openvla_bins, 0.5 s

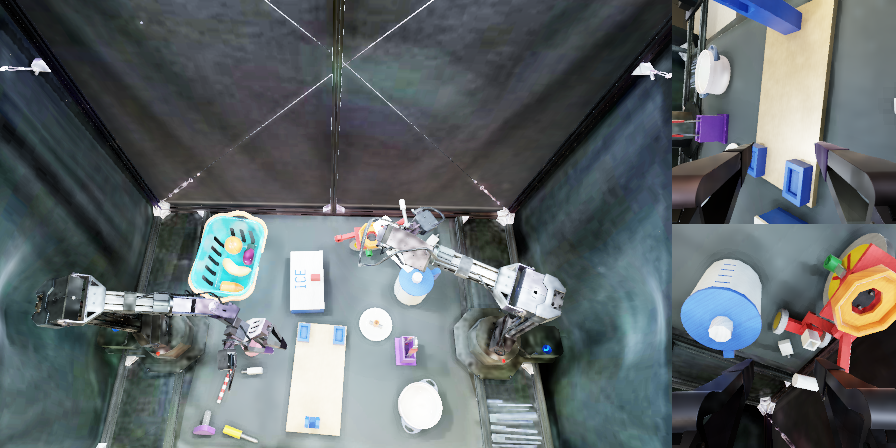R 171 70 1107, 24 19 95, -53 -79 29, 48. L -160 335 1095, 68 61 41, -70 36 62, 48. Camera 1247, 2 -44 -90

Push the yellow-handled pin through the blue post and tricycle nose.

135 115 133 106 138 194 178 108 157 122 173 159 174 200
